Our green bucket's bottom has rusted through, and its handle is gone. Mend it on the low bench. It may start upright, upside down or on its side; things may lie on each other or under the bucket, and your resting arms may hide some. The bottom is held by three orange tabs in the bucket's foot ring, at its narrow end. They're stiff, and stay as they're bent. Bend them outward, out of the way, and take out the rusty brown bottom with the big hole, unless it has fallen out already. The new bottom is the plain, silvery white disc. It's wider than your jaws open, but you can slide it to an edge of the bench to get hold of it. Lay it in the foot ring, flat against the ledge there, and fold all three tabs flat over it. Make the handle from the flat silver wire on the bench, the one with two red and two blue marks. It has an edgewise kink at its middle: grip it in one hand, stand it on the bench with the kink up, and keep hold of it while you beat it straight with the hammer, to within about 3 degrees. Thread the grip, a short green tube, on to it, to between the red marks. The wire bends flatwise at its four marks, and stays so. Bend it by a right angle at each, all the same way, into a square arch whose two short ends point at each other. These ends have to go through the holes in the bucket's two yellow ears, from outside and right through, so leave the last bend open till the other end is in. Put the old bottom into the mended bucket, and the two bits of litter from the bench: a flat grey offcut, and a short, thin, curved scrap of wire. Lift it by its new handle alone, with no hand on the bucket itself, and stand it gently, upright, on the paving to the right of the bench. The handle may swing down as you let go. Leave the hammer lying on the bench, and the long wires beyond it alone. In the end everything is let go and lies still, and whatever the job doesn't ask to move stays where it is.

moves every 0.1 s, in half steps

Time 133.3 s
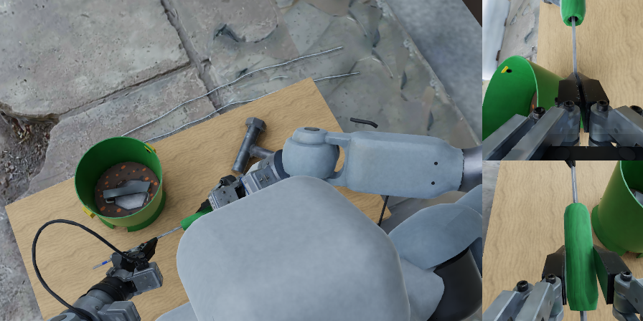C569 R480794334434574487457477587024e619732332 L460795324536557574535565432002e381693221

R489496494500498500519 L521498507
R498498499500500500517 L508500503
R501500498500500500506
hold
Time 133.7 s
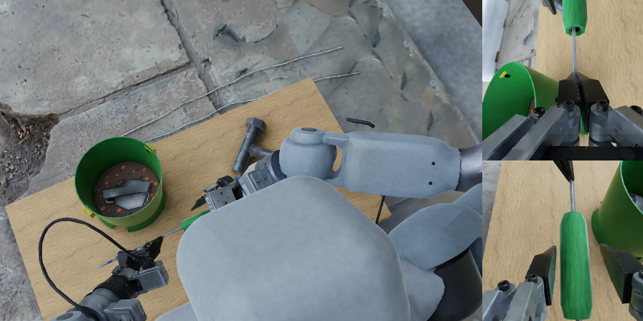C569 R479793333434574487457477587041e619732333 L462795325536557573535565432002e380694223

hold
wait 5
R511484523509500503500 L489486513493500495498
R522468546519502507500 L475474527482502491498
R526458556523504508500 L465460543482502491498
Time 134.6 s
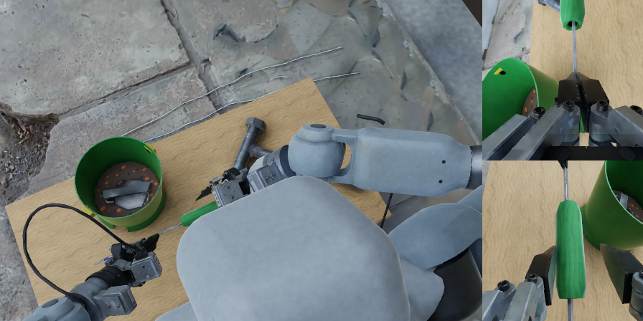C569 R483790339432573494458468585042e623727332 L459793327540562567537556426002e381692220

R525458554523504508500 L463456544484502492498
R522462546519502507500 L465464538486502493498
R520466539515502505500 L468470535489500494498
R513474530511500504500 L476480525491500497498
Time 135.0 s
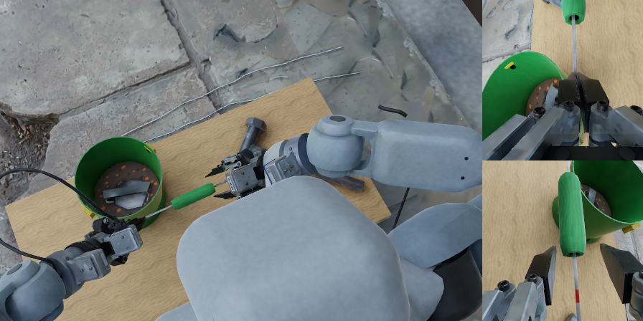C569 R487783348428570504462456581042e629719330 L454787332544567559540545420002e381689220

R508482520509500503500 L485484518494500498498
R503490510 L490492511
R501496503 L494498504
hold
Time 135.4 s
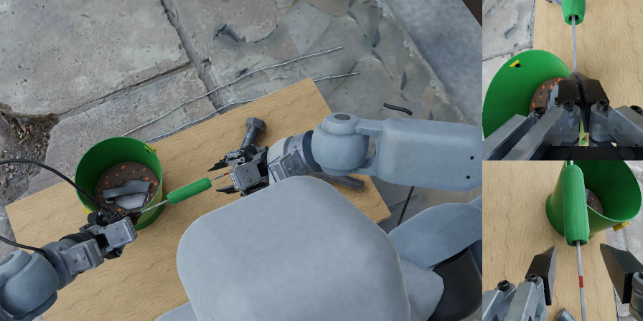C569 R488781350428569506462453580042e630717330 L452785334545568559540543419002e381689220

hold
hold
R499504504499500502472
R498510506500500500472
R499514508500500500480
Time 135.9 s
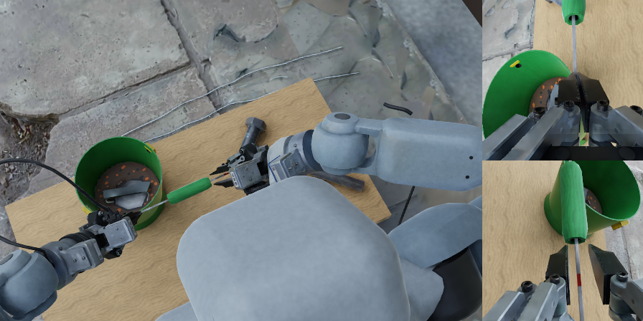C569 R488782351427568507462452579017e630718330 L452785334545568558540543419002e381689220

R497512503500498500494
R497508501500500500485
R499504497500500500485
R499502497500500500492
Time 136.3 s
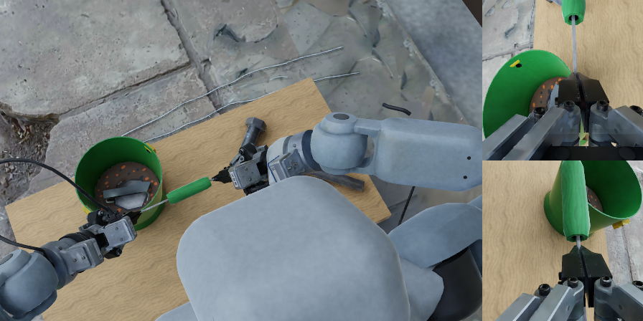C569 R488783351427568507462452579003e629718330 L452785334545568558540543419002e381689220

hold
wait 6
L500500500500500500528
L500500500500500500528
L500500500500500500522
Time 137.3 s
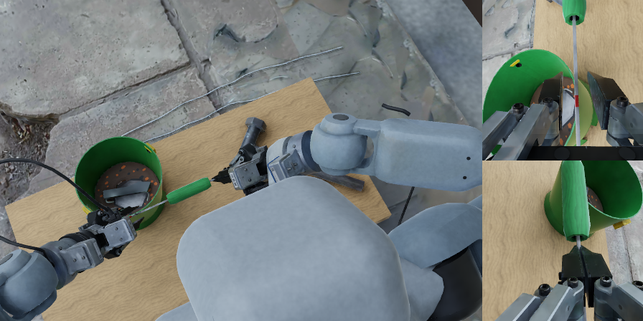C569 R488784351427568507462452579003e629718330 L452785334545568558540543419025e381689220

L500500500500500500507
hold
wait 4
L508464484
L516430467
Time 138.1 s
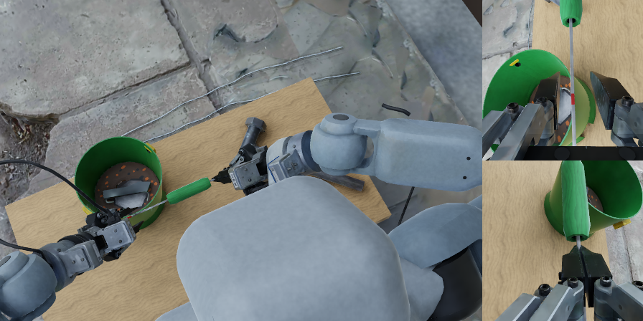C569 R488784351427568507462452579003e630718330 L453782332544569558540543419027e381688218

R512486543506504500498 L498438512505498510500
R527474584515508501498 L474466561509496522500
R535468610521510501498 L459482583511496527500
R534468606520510503498 L454486586509494527500
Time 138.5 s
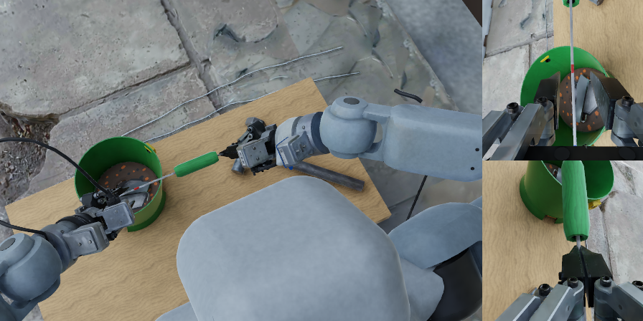C569 R492779366427566517466444576003e632713330 L447775342532571562535552422027e380687222

R534468606520510503498 L451488589509492527500
R536470607519510500498 L450486592512490526500e492514569
R532472594517510500498 L455490584511490523500e495520562
R527474584516508502498 L463494574508492518500
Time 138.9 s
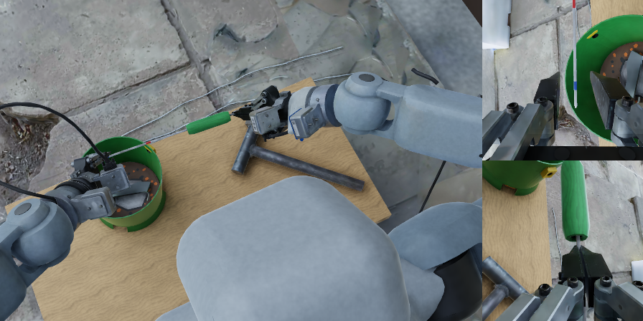C569 R498773385428563529472435570003e634709329 L438773360515571569530563428027e379689236

R519482558512504502498 L475498553506494513500
R516488544508504501498 L478498537505496508500
R507492522 L491500518
R503494510 L495500507
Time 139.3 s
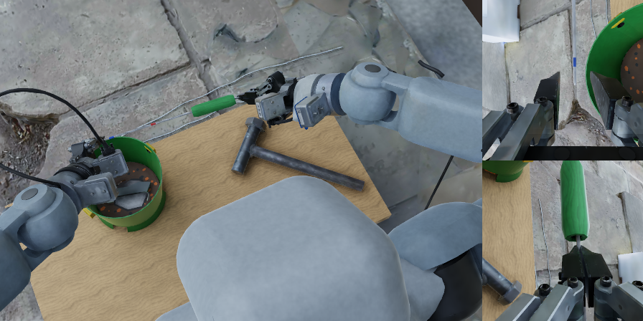C569 R501772391428561533474432568003e634708329 L435773366510570571528567431027e378689242

R502498505
R502498505
R501498503
R501496503
R501498503
R501498503
R501498503
R501498503
R501498503
R501498503
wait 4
L497510509500498500496
L494520517
L495522515497496501500
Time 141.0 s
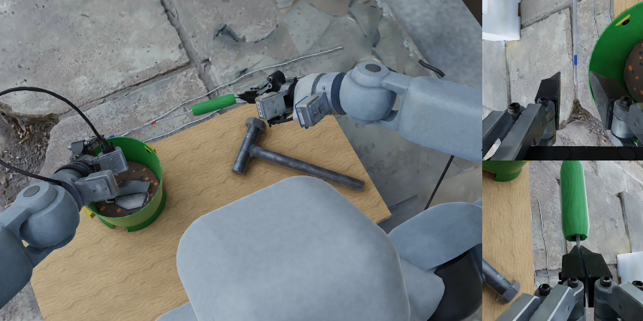C569 R501771392428561534474431568003e634707329 L433775368509569571528567431026e379690244

L496518511
L500514511500500500490
L498512510500500500490
L501512509500500500493
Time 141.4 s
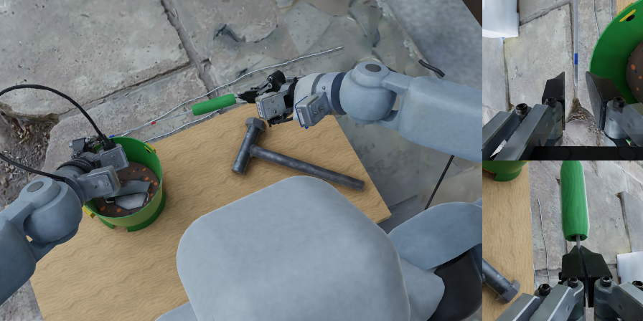C569 R501771392428561534474431568003e634707329 L433777371507570571529567432018e379691247

L501512509
L499514508
L501510504e502490513
L502504501498500499482e501488509
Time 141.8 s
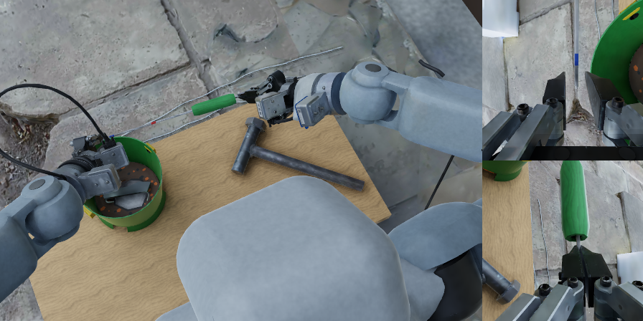C569 R501771392428561534474431568003e634707329 L432779372507569572529567432018e379691249

L503502499498502499482
L502500501500500500490
hold
hold
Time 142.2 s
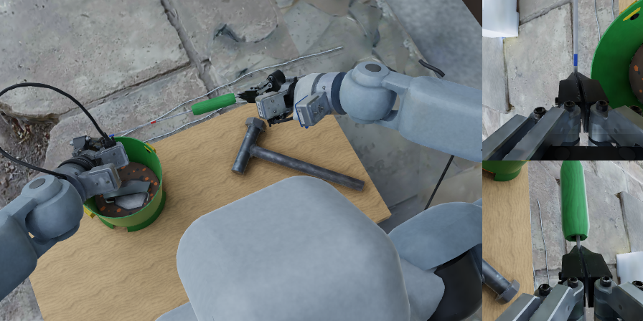C569 R501771392428561534474431568003e634707329 L432779372507570571529567432002e379691249

hold
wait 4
R501502496499506502498 L502504501502490488499
R502504494498510506498 L504506501504480476499
R502506490498510506498 L504508501506476472499
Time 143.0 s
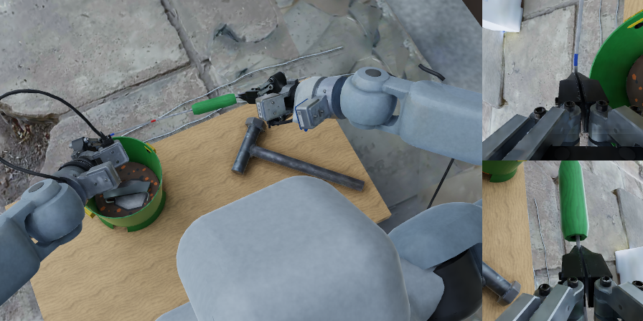C569 R501771391428559537478431569003e635707328 L433780373508567574543565437002e379694248

R502508488498510506498 L504508501508476473499
R502506488499512508498 L506506500507476475499
R502506488499512508498 L507508498505474474499
R500508487498510506498 L508506501503474474499
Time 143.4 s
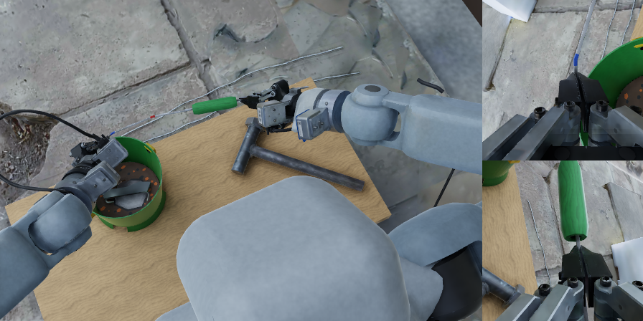C569 R502772390429556542487430570003e636706327 L433781373506563578563558449002e379699246

R500508489498510506498 L508506501506476472499
R500506489497512508498 L509504503506476472499
R500508487497512508498 L510506502504476472499e504516506
R500506489500510506498 L511504506505476474499e503516510
